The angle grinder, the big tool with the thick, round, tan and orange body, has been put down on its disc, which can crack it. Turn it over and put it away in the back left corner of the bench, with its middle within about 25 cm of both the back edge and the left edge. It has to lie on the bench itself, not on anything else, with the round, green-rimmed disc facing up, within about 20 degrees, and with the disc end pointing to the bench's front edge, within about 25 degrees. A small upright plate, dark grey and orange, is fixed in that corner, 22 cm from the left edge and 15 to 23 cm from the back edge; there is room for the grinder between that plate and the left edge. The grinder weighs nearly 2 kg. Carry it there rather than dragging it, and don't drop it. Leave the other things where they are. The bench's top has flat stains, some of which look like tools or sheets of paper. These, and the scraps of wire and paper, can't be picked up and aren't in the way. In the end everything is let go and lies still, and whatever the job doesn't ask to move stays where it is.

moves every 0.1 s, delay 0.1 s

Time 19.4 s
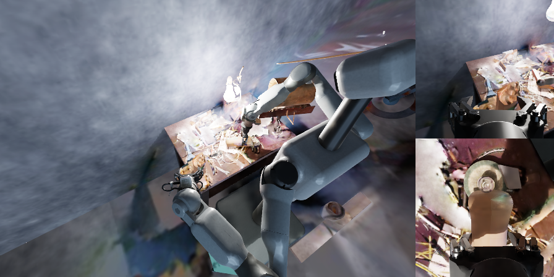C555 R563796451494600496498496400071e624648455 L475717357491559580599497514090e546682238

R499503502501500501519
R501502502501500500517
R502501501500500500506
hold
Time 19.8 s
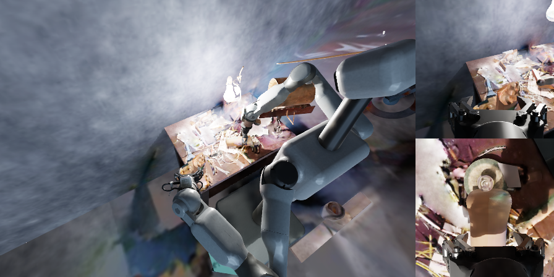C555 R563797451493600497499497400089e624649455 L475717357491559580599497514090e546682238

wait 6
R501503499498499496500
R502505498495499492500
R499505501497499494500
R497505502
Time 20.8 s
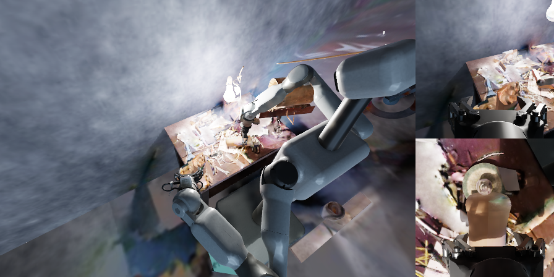C555 R564798451500600492499492400089e622650455 L475717357491559580599497514090e546682238

R499504500e498504500 Le500500500
R500504500
R499504500
R499503501
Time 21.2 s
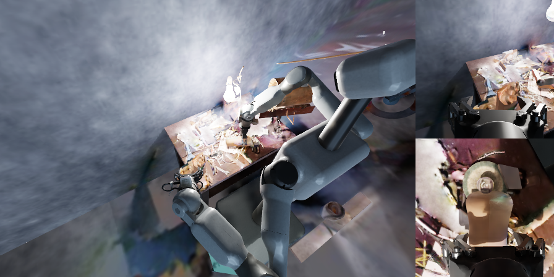C555 R564800451501600492499492400089e620652454 L475717357491559580599497514090e546682238

R499502501e500503501 Le500500500
R499502501
R499502501
R499501502500500500460
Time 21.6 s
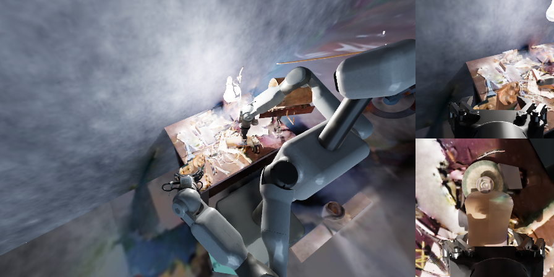C555 R564801450501600492499492400089e620653454 L475717357491559580599497514090e546682238

R499500502500500500460
R499500501500500500460
R499500499500500500460
R499500499500500500460
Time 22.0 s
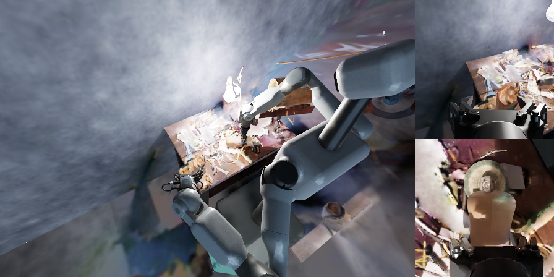C555 R564801451501600492500492400072e620653454 L475717357491559580599497514090e546682238

R499500499500500500460
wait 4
R497494499
R496488498
R493478496
R487469497
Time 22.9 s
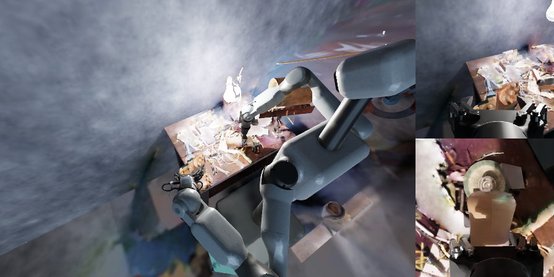C555 R565800449503600491499491400072e620653454 L475717357491559580599497514090e546682238

R500500500500500500490
R500500500
R505504502
R504497500
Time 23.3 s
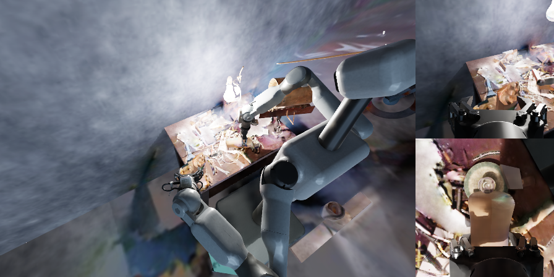C555 R565800448503600491500491400071e620652454 L475717357491559580599497514090e546682238

R500497502
R500497503
R500497503500501499519
R500497503500501499519
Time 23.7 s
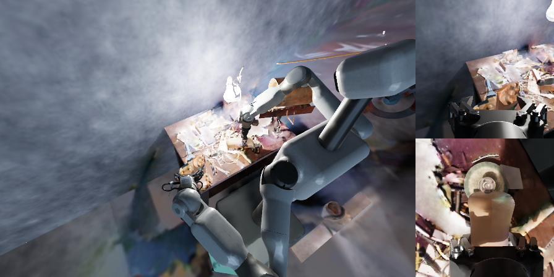C555 R565799448503600491500491400072e620652454 L475717357491559580599497514090e546682238

R499498503501500500517
R500499502501500500506
hold
R500499502
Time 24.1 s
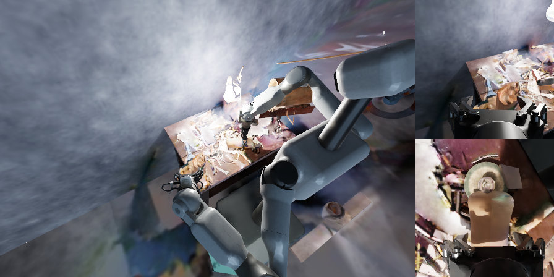C555 R565799448504600491499491400089e620652454 L475717357491559580599497514090e546682238

R500499502
R501499502
R501499502
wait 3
R500502501499500501500
R499505500498501503500
R499507500498502503500
R501505500e499500500
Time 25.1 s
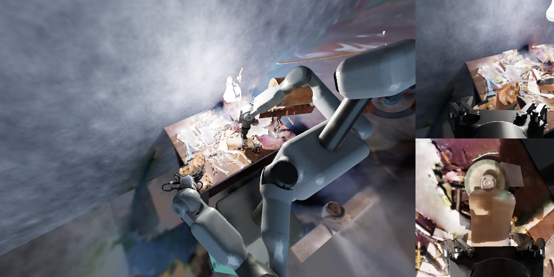C555 R564800448501599490499490401089e620652454 L475717357491559580599497514090e546682238

R500505499e495499498
R500505500
R500504500
R500502499500500500460
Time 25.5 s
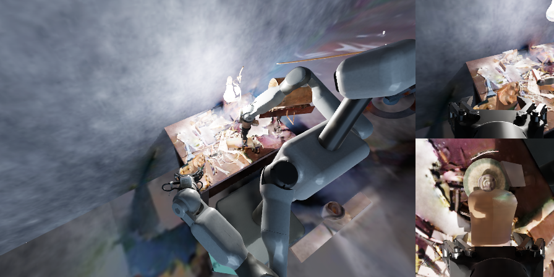C555 R564801448501599489498489401089e620653454 L475717357491559580599497514090e546682238

R500501500500500500460
R499501500500500500460
R500501501500500500460
R500501501500500500460
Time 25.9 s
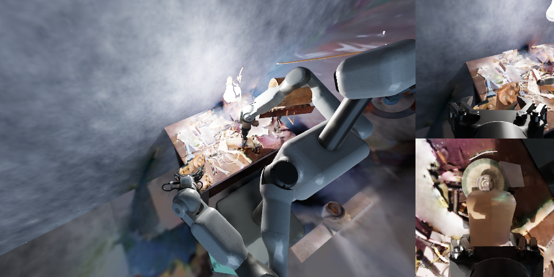C555 R565802447501599489498489401071e620653454 L475717357491559580599497514090e546682238

R500501502500500501460
R500501502
R500501501
hold
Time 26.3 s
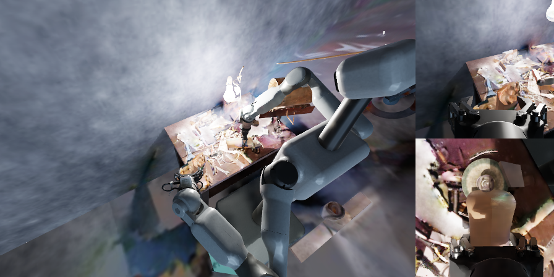C555 R565802447500599488498488401071e620653454 L475717357491559580599497514090e546682238

hold
R498498503
R496496504
R494493505
R494493505e500499500 Le500500500
R491491505
